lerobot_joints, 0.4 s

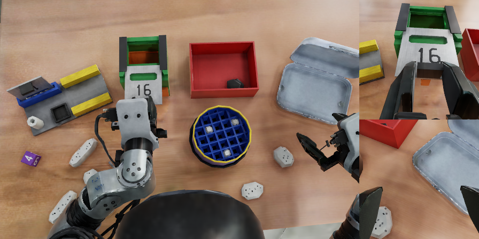R joints -7 -21 -42 -30 -15 51 82, 239 -270 92, 72 34 -60, 42 -91 -2, 82. L joints -26 29 -25 -43 -65 45 71, 302 82 115, 91 -2 -42, 0 -100 4, 26. Camera 113 16 689, 25 -1 -97, -4 -100 0
{"right_j1.pos": -6.8, "right_j2.pos": -21.3, "right_j3.pos": -41.8, "right_j4.pos": -29.7, "right_j5.pos": -15.1, "right_j6.pos": 50.5, "right_j7.pos": 82.0, "right_grip.pos": 100, "left_j1.pos": -26.2, "left_j2.pos": 28.6, "left_j3.pos": -25.1, "left_j4.pos": -43.0, "left_j5.pos": -65.2, "left_j6.pos": 44.6, "left_j7.pos": 71.2, "left_grip.pos": 32}

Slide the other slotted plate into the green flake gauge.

{"right_j1.pos": -6.8, "right_j2.pos": -21.3, "right_j3.pos": -41.8, "right_j4.pos": -29.7, "right_j5.pos": -15.1, "right_j6.pos": 50.5, "right_j7.pos": 82.0, "right_grip.pos": 100, "left_j1.pos": -27.5, "left_j2.pos": 28.3, "left_j3.pos": -24.4, "left_j4.pos": -41.1, "left_j5.pos": -65.5, "left_j6.pos": 44.5, "left_j7.pos": 70.3, "left_grip.pos": 0}
